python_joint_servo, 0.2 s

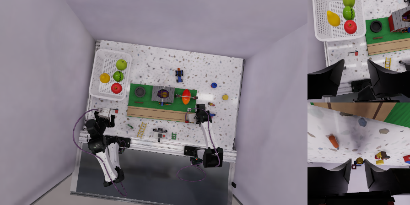R joints 10 92 52 -49 17 -94, 276 -338 44, 8 -29 -95, 97 25 1, 35. L joints 26 47 62 -61 24 23, 205 338 238, 75 -9 -66, -12 -99 0, 67. Camera 274 52 1429, 4 1 -100, 13 -99 -1
right.servo_j([0.181, 1.602, 0.915, -0.850, 0.294, -1.645])
right.gripper.move(0.035)
left.servo_j([0.454, 0.822, 1.077, -1.062, 0.425, 0.396])
left.gripper.move(0.067)

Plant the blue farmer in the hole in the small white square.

right.servo_j([0.180, 1.579, 0.969, -0.934, 0.294, -1.646])
right.gripper.move(0.016)
